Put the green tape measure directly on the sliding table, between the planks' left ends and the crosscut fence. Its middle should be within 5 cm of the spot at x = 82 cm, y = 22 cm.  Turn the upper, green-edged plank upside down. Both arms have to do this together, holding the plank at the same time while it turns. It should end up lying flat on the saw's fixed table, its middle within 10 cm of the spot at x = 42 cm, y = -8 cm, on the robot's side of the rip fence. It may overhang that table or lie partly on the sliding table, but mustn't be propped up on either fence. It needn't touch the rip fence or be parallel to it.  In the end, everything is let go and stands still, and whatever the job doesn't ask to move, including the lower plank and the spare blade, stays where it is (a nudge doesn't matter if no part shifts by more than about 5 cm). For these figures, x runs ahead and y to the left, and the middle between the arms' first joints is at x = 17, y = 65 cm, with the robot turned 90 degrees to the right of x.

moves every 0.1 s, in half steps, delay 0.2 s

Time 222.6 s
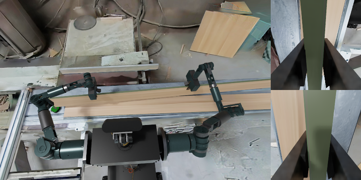C562 R612789411497600499489501599015e647742338 L418780391496600499511500401015e346716351

R495498514500502500490 L495500520
R495498516 L492500526
R493496518 L492500530500502500490
R493496518 L492498530
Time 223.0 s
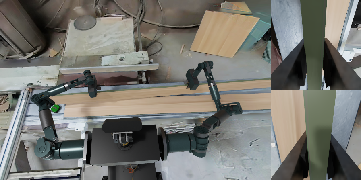C562 R611789415497600499490501600015e645742341 L417780395496600499510499401015e348716352

R493496518500502502490 L492498530
R493496518 L492500528
R493496518 L492500528500502500490
R495498512500502500490 L495500520
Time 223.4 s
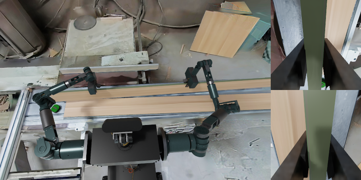C562 R610789418497600499491501600015e642743344 L416780401497600499509499400015e350715353

R489496511 L489498519
R485496513 L485498521
R481496513 L481498523
R481498513500502500490 L481500523502502500490
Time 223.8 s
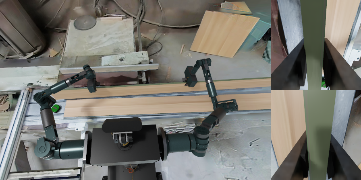C562 R608789421497600499492501600015e640743346 L414780406497600499508499400015e351715353

R483498515 L482500525
R483496515 L482500525
R483496513 L483498523
R485496509500502500490 L487498517
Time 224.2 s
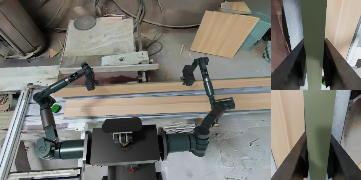C562 R605789424497600499493501600015e636743349 L410780410497600499508499400015e350715353

R482496505 L481500513
R476496505 L473500510500502500490
R472496504 L471500508
R472498504 L471498508
